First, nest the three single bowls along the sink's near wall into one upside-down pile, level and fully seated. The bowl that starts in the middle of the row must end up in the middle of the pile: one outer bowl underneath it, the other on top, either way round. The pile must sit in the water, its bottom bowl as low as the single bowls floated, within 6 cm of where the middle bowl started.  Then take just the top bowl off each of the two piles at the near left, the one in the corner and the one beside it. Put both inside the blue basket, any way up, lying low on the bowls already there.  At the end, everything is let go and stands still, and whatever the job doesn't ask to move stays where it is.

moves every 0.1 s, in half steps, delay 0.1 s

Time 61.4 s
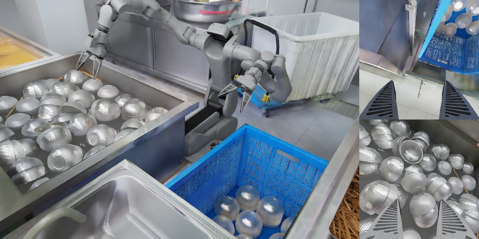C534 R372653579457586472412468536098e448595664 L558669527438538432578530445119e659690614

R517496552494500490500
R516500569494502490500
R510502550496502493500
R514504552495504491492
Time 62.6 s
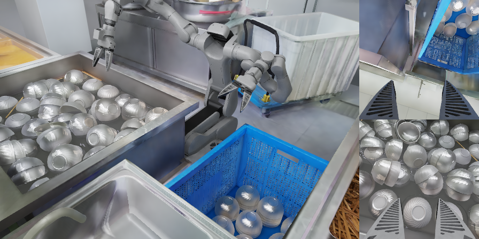C534 R383659613473590465413492548089e451593700 L558669527438538432578530445119e659690614

R515530541498506489495
R518548554501508486500
R512528532501504492500
R505538509505502493500
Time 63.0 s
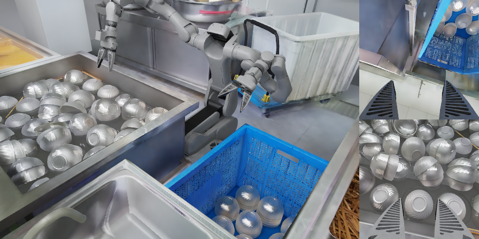C534 R385664621477591465414498552085e451596706 L558669527438538432578530445119e659690614

R499556501509502492500
R499562501509500492500
R499552499507500493500
R497534500506500498500
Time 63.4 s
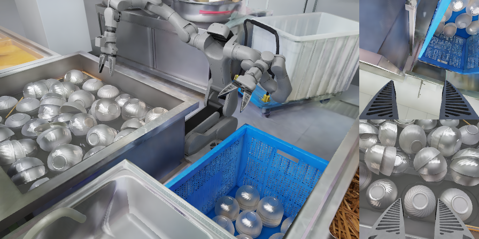C534 R385673622482593470415500552085e449597704 L558669527438538432578530445119e659690614

R497528500504500499500
R499526496503500497500
R500524497504500496500
R499518496
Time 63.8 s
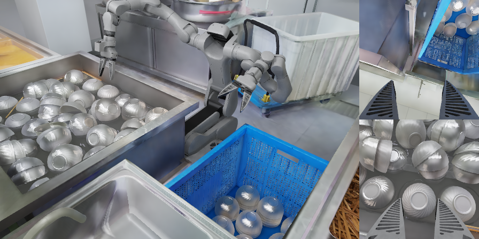C534 R385680622483595473415500552085e448599701 L558669527438538432578530445119e659690614

R499514496
R499514496501500499500
R500514494
R500514494501500499500
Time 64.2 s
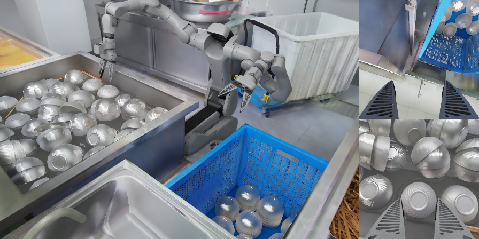C534 R384683622484595475415500553085e447599699 L558669527438538432578530445119e659690614

R500510494
R499506496
R499500496
R502500496
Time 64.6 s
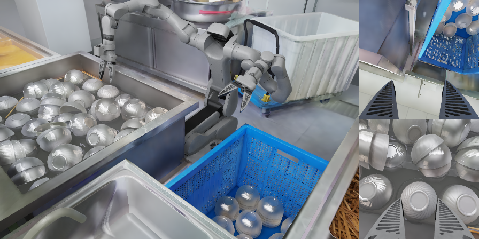C534 R384684622484596475415500553085e447599699 L558669527438538432578530445119e659690614

R502500496
R502500496
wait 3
R499524496501498499500
R496546493
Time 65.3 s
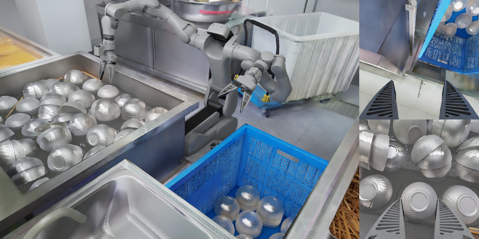C534 R384684621484595475415500552085e447600699 L558669527438538432578530445119e659690614

R497556497
R500554500
R501538504
R501522507
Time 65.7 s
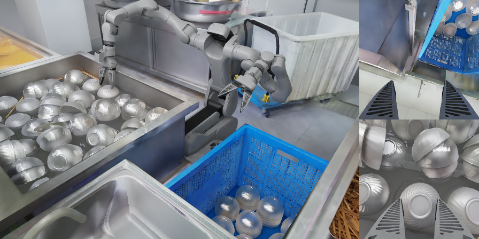C534 R384693619485595475414500551085e445603698 L558669527438538432578530445119e659690614

R500510506501502499461
R501508507501502499461
R500506506503500500481
R498504507503500500487
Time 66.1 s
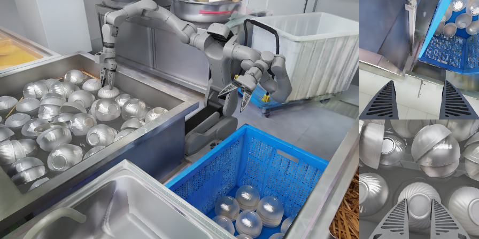C534 R384695619485596475414500552059e445604698 L558669527438538432578530445119e659690614

R499504508501500499487
R500504506501500499487
R500498500
R500490494
